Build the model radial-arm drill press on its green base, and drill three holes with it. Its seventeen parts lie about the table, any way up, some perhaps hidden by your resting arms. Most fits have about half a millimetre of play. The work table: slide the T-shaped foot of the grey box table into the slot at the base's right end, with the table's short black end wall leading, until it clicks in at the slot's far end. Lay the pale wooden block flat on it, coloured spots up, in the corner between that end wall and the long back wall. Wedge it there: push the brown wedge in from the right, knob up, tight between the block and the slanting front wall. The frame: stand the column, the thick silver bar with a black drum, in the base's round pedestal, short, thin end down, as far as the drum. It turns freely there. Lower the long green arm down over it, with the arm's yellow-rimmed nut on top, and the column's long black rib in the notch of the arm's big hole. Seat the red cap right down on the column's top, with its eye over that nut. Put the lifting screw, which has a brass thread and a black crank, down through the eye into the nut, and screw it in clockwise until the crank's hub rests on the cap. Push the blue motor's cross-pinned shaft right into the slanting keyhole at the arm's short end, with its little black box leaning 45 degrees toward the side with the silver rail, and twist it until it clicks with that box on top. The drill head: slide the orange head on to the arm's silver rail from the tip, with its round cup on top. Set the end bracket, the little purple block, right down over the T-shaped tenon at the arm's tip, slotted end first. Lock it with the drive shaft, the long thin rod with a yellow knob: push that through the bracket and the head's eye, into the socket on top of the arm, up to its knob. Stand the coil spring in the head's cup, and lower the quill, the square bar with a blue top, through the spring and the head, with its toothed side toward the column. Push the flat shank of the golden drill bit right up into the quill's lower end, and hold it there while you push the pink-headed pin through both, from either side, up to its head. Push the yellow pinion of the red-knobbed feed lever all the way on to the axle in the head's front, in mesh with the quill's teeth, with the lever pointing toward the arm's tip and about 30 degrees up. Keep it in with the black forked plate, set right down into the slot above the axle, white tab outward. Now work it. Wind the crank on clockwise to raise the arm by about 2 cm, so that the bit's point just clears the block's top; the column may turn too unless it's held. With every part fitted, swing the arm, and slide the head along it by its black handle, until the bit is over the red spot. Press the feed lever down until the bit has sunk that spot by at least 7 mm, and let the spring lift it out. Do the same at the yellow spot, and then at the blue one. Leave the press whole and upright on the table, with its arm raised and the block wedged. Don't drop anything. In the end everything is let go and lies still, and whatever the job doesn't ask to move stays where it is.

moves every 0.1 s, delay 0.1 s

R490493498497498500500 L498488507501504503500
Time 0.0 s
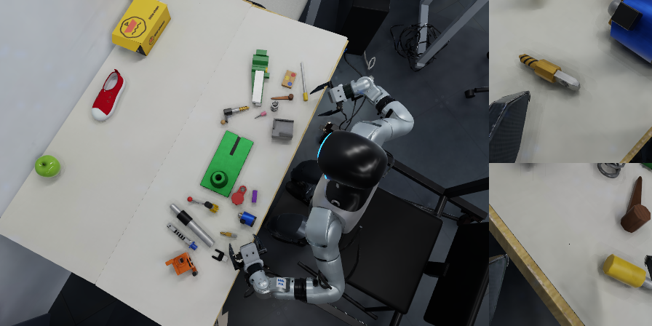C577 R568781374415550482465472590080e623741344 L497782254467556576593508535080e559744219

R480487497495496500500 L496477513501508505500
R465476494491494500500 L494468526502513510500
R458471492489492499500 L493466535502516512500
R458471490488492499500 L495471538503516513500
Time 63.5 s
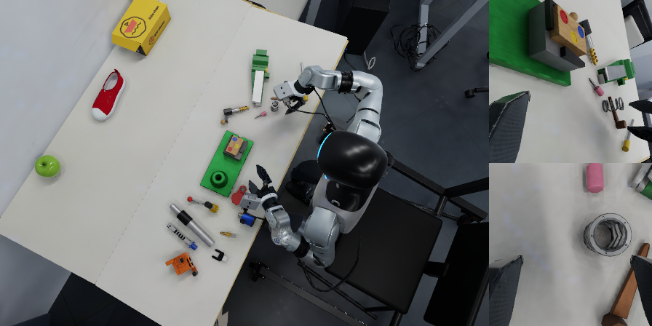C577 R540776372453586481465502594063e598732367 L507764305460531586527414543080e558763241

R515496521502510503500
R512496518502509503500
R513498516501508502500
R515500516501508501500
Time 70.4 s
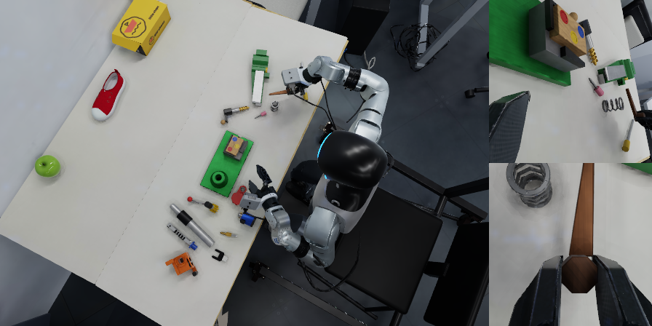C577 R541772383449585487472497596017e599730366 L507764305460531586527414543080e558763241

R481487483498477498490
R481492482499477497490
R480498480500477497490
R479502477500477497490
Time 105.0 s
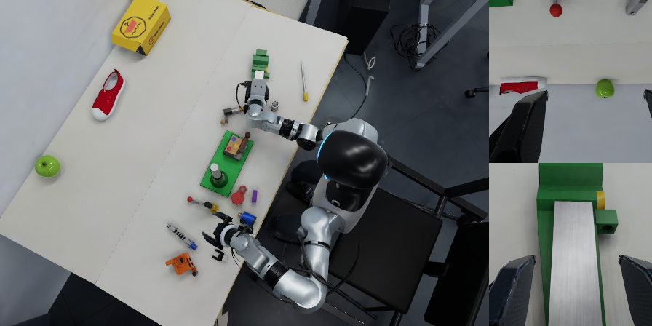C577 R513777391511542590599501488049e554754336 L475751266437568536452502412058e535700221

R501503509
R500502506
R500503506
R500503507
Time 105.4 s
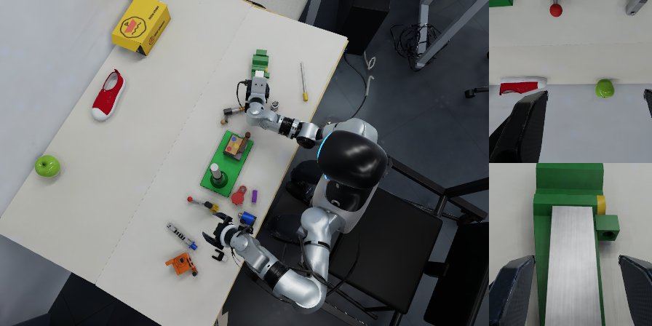C577 R514778394511541591599501488049e553753337 L475751266437568536452502412058e535700221

R500504508
R500504508e495495501
R500503506499501500500
R501502507
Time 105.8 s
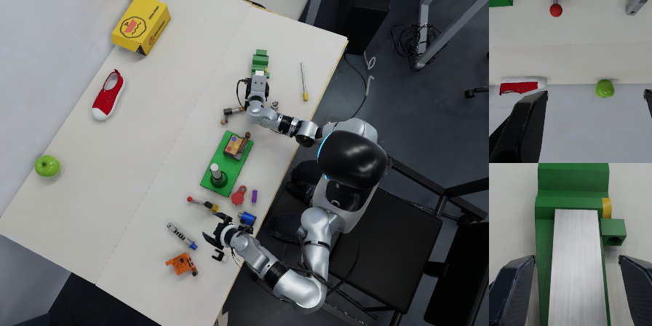C577 R514780396511542590599501487049e552752338 L475751266437568536452502412058e535700221

R501502508
R501503508
R501503508
R500502506
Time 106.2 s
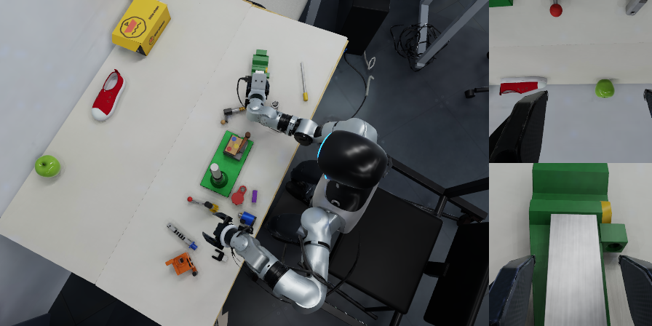C577 R514781398512541590599500487049e551751339 L475751266437568536452502412058e535700221

R500502507
R500502507
R501503509
R501503508
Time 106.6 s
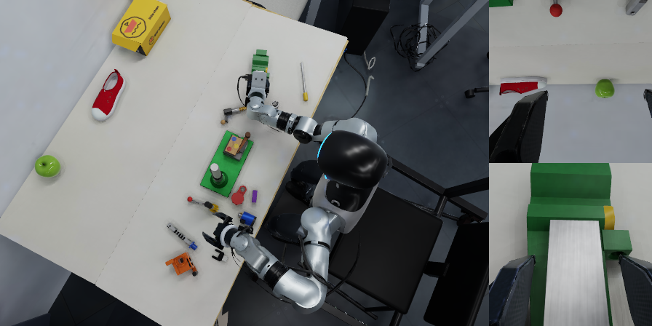C577 R515782400512541590599500487049e551750341 L475751266437568536452502412058e535700221

R500502506
R500501503
hold
hold
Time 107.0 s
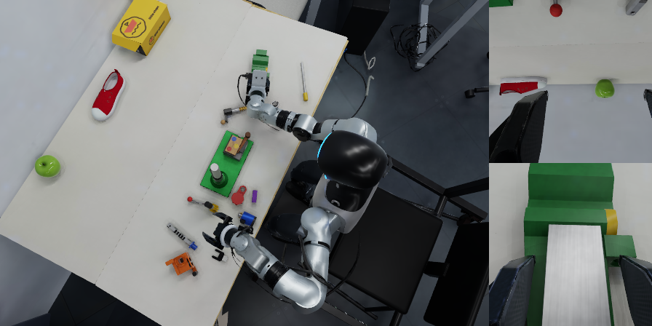C577 R515782402512541590599500487049e550749342 L475751266437568536452502412058e535700221

hold
R499500501500500501460
R499499501500500501460
R500500500500500500464
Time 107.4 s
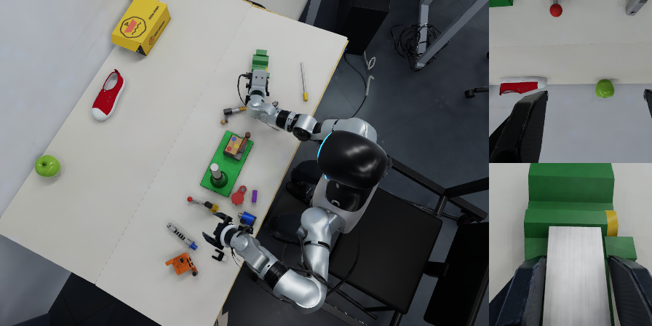C577 R515782402511541590599500488032e550748342 L475751266437568536452502412058e535700221

R500500500500501500468
R500500500500500500468
R500500500500500500468
hold
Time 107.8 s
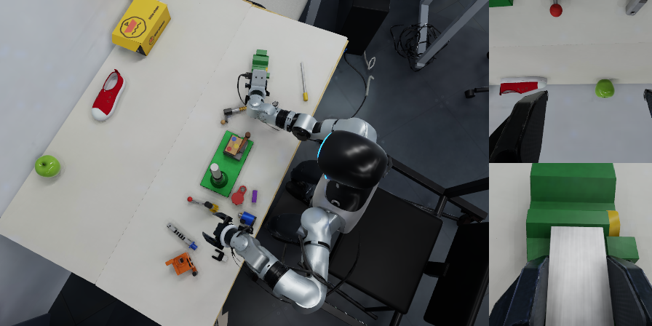C577 R515782402511541590599501487032e550748342 L475751266437568536452502412058e535700221

hold
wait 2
R500487500501499501490
R500473500
R499458498507494507490
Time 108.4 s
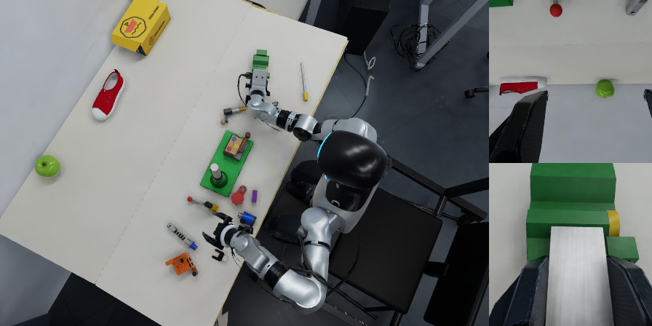C577 R516781402511542590599500488032e553751341 L475751266437568536452502412058e535700221

R497448498512489512490
R497450495515486514490
R494452493516485515490
R494458491516485515490
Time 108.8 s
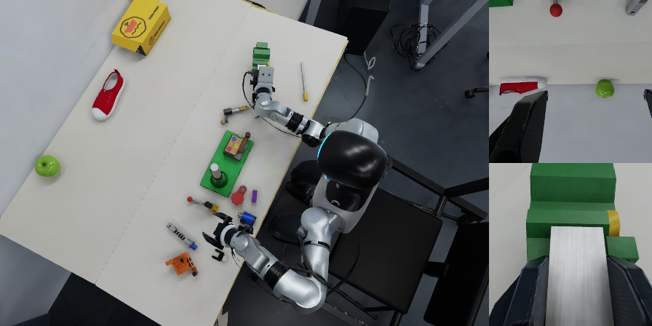C577 R516767400494530595599513502032e561758339 L475751266437568536452502412058e535700221

R496462489516486515490
R496465488516486514490
R497465487517485514490
R498466487518485514490
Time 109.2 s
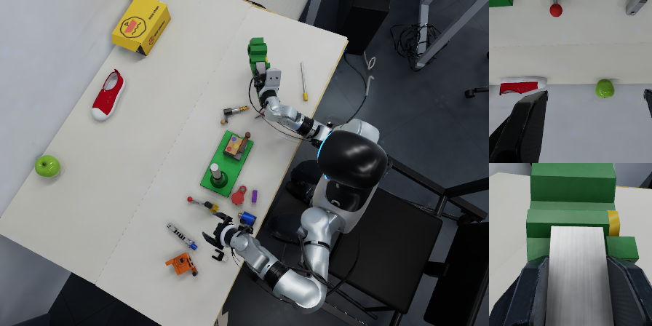C577 R515758396474512596594524522032e569762337 L475751266437568536452502412058e535700221

R498467486517486514490
R498469485517486513490
R499470484518486513490
R500471484519486512490
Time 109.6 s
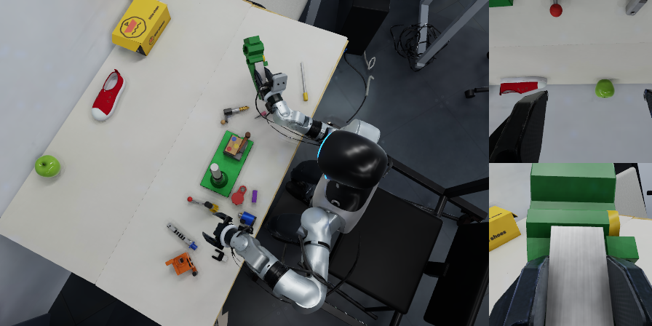C577 R513750390455489588583530547032e578764337 L475751266437568536452502412058e535700221

R501471484519486512490
R501472483519486511490
R501474482518486511490
R501476482518487510490
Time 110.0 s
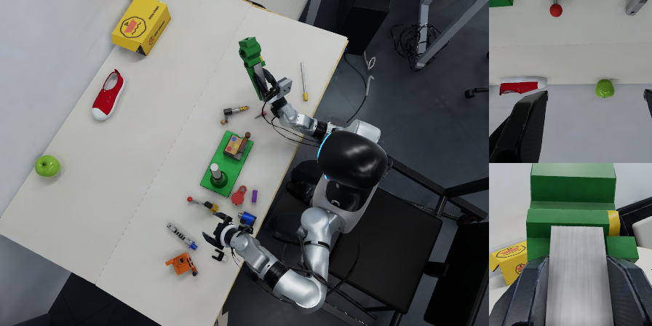C577 R512744385444469577572528564032e582765338 L475751266437568536452502412058e535700221

R502477483519487510490
R502478483520487509490
R503479482520487509490
R503481481519487508490
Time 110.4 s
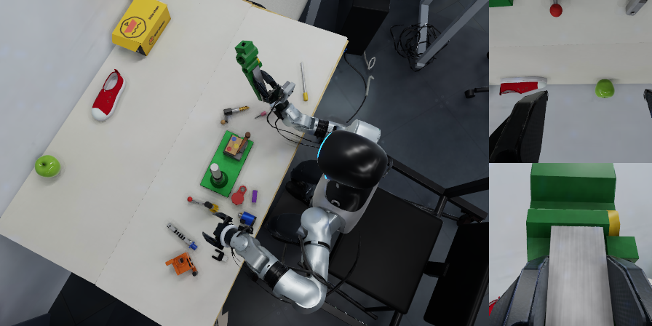C577 R511738379435449557557518580032e584764340 L475751266437568536452502412058e535700221

R503481481519488508490
R503481481520488508490
R503482481520488508490
R503483481520488507490
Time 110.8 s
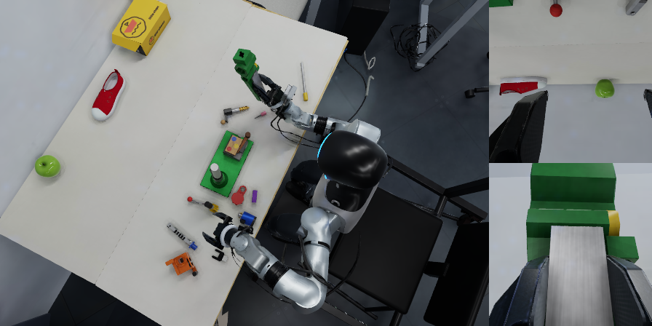C577 R510733372432434533541502591032e583763343 L475751266437568536452502412058e535700221

R503484482519489507490
R503486483519490507490
R503487483519490507490
R504487483519490506490
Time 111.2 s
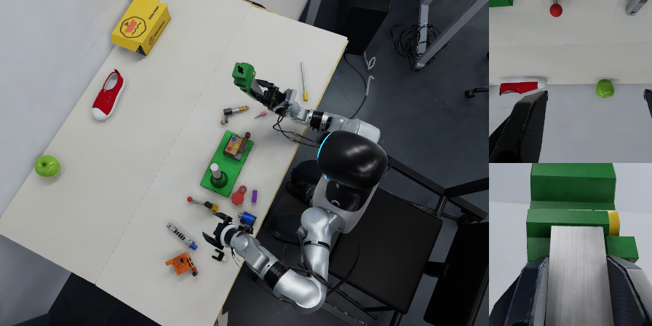C577 R508728363433426501525478594032e579760348 L475751266437568536452502412058e535700221

R504487483519490506490
R503488483519491506490
R502489484518492506490
R502489484518492505490
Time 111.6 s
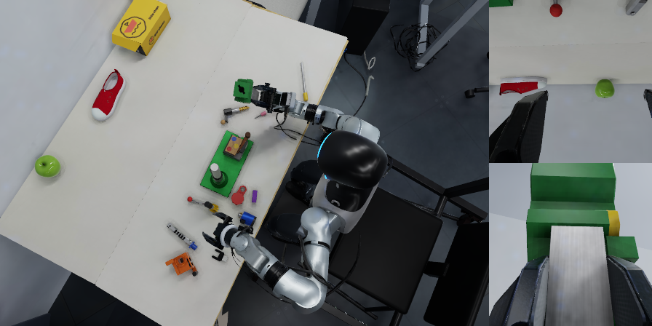C577 R507725356438426476514459590032e574756352 L475751266437568536452502412058e535700221

R502489484519492505490
R502489484519493505490
R501490484518493505490
R500490483518493505490
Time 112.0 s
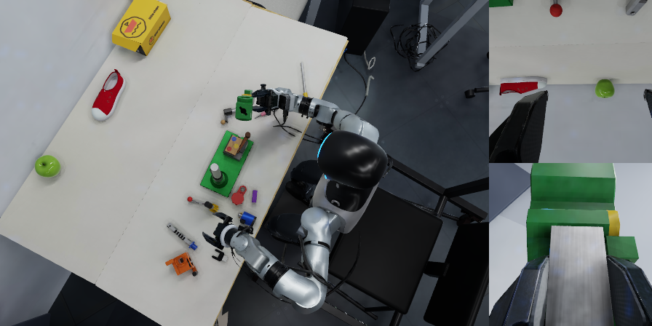C577 R506722347445434450505437578032e568751355 L475751266437568536452502412058e535700221

R500490483518494505490
R499490483518494505490e484488501
R499491483518494505490e484488500
R498489483518495506490
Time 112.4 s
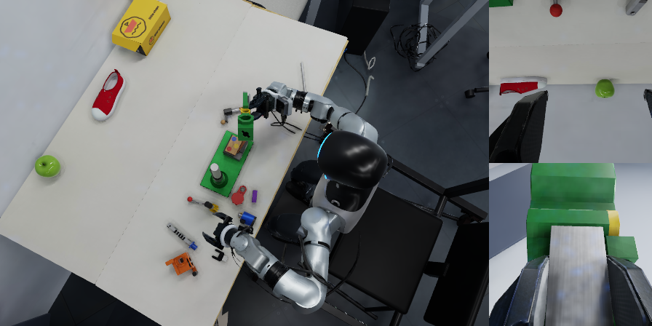C577 R504721338454449427498419558032e563746357 L475751266437568536452502412058e535700221

R498487485517496506490
R497490481519496505490
R496493480519495504490
R495493479519496504490
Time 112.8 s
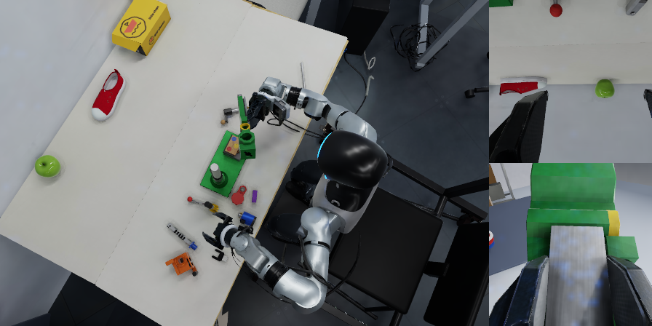C577 R503719330463468413498406535032e557740357 L475751266437568536452502412058e535700221

R495492479518496504490
R495493477518496504490
R494491476518496504490e484486493
R494492474518496505490e484487491
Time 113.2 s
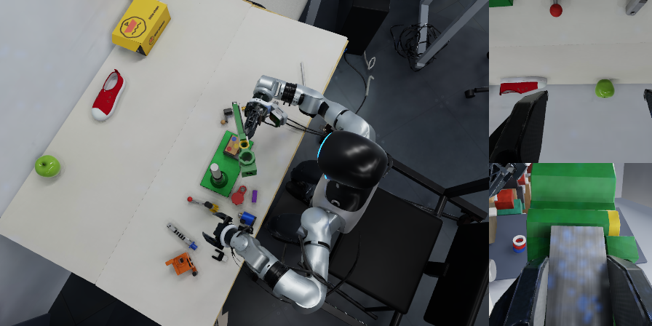C577 R501719320471493405499400508032e552734356 L475751266437568536452502412058e535700221

R493491474518496505490
R493491476517497505490
R493494476515498504490
R494496482510499503490
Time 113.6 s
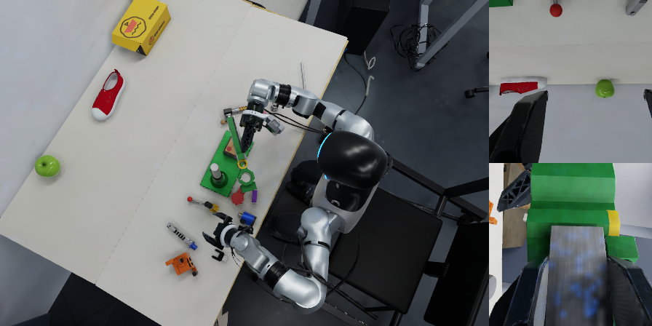C577 R499718310477517404504402482032e547729353 L475751266437568536452502412058e535700221

R496495485506499503490
R496494488504500502490
R496493489503500502490
R497492491501500502490
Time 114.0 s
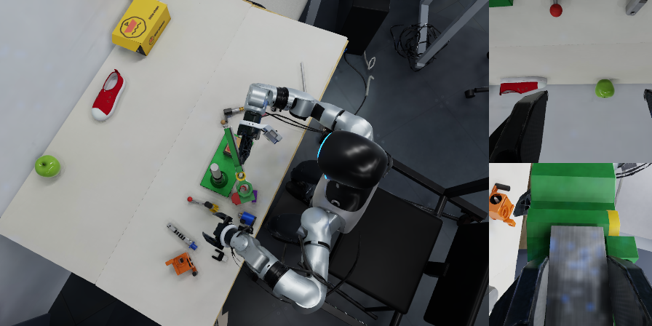C577 R498720305478528407506405470032e544727351 L475751266437568536452502412058e535700221

R497491492500500502490
R497491494499500502490
R498490493499499503490
R498491493499499502490
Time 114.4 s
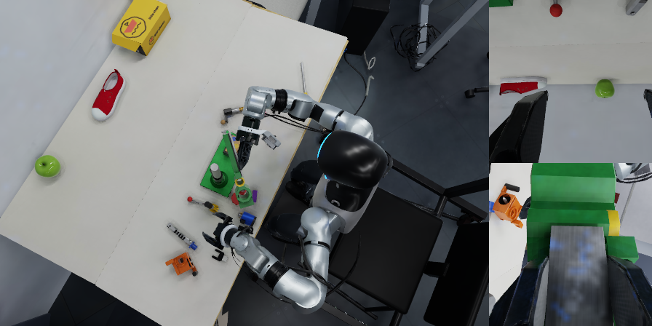C577 R497721301479534408507407464032e543726349 L475751266437568536452502412058e535700221

R498491495
R498489498497501502490
R498488500495501502490
R499487501495501502490
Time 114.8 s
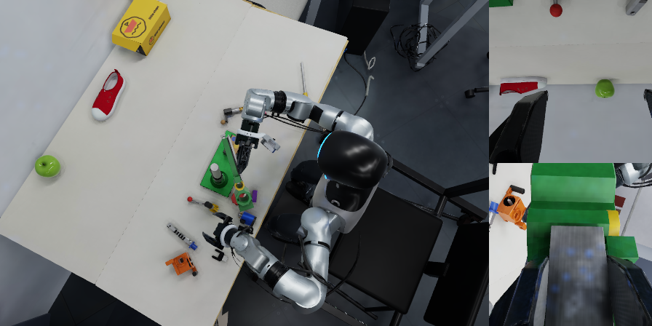C577 R497722300479537409508408461032e542725348 L475751266437568536452502412058e535700221

R499486501494500501490
R499486501494500501490
R500487501494500501490
R501492500496500501490
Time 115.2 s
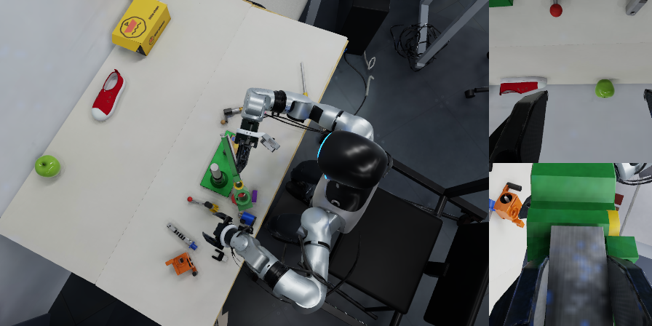C577 R497720300479534408508407464032e542725348 L475751266437568536452502412058e535700221

R501495499
hold
hold
hold
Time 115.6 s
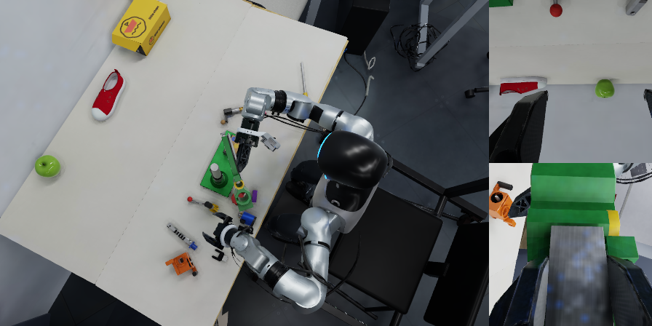C577 R497719300479532408509406466032e542725348 L475751266437568536452502412058e535700221

hold
Le500500500
L499500501501502500500e499499501
L497500503501504500500e497499502
L495499505501506500500e494498503
L494497508502508500500e492498504
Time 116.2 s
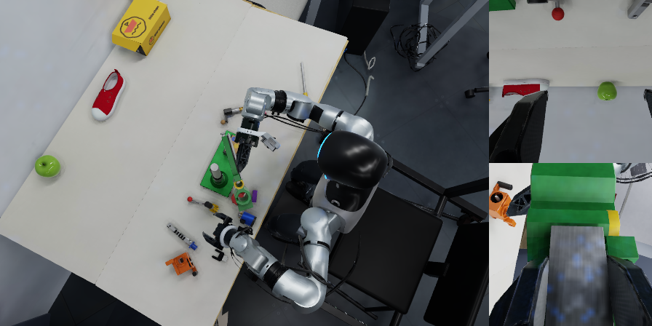C577 R497719300478532408508406466032e542725348 L475752267440570539448503415058e534699222

L494497510502509499500e491498504
L493496512504511499500e489500505
L494497514505512498500e488501505
L494497514506513498500e488502505
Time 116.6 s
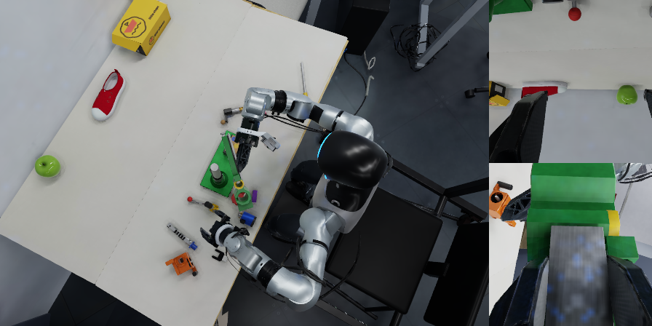C577 R497719300478532408508406466032e542725348 L474753270447570548440509421058e531700223

L495497515507513497500e487504504
L496495514508513497500e488506504
L498494513510513496500e489507503
L499494510511512496500e491508502
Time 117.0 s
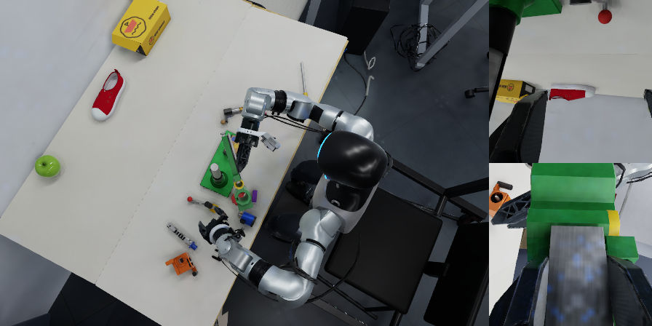C577 R497719300478532408508406466032e542725348 L474755274461569561430521432058e526702224

L500494506512511495500e492510501
L501493502513510495500e494510500
L502495496513508494500e496511499
L503496489512506494500e498511497
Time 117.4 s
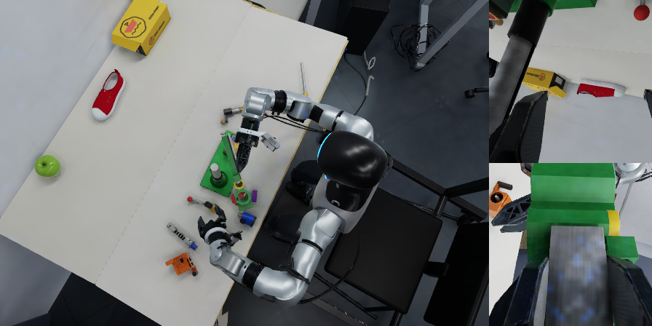C577 R497719300478532408508406466032e542725348 L475753275474560576424536445058e524706224

L503497483512504493500e501512496
L504495480512503494500e503513494
L503490479512501496500e506514492
L500482480512501500500e508514490
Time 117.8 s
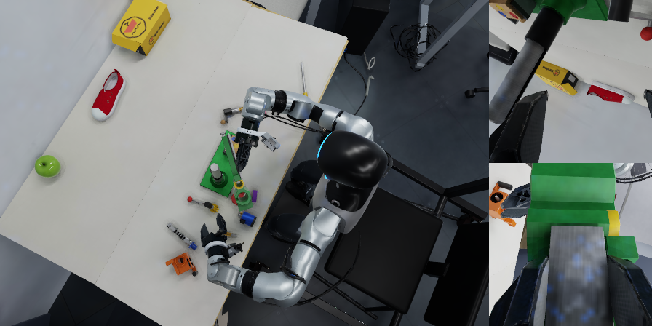C577 R497719300478532408508406466032e542725348 L479757266483555582429551451058e524709223

L497475483513500503500e510515489
L495471483512500505500e511515489
L496473484510500505500e508508493
L502484481506499501500e506501496
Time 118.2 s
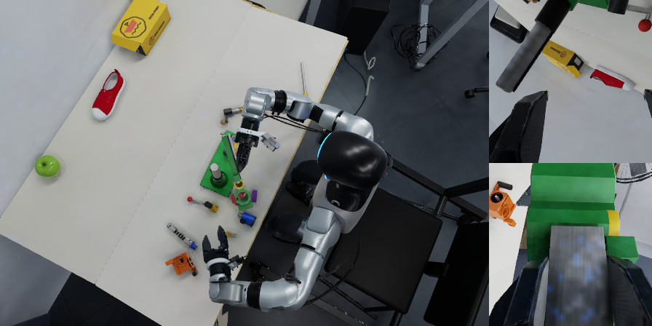C577 R497719300478532408508406466032e542725348 L479751259481544588430557457058e527712220

L504489483505499500500e506501496
L503490487503499501500e505500497
L501492493e503500499
L500495497e501499500
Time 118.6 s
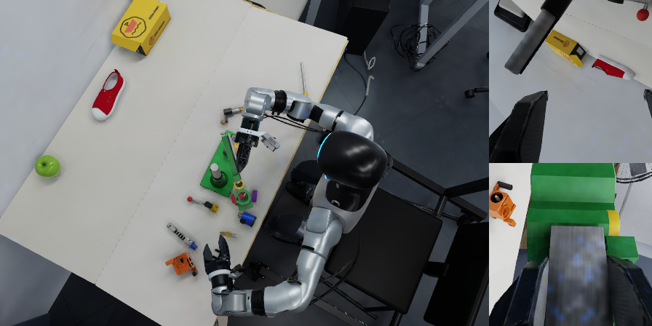C577 R497719300478532408508406466032e542725348 L480749253479541589431558457058e529713219

L499496500
L500499500
hold
hold
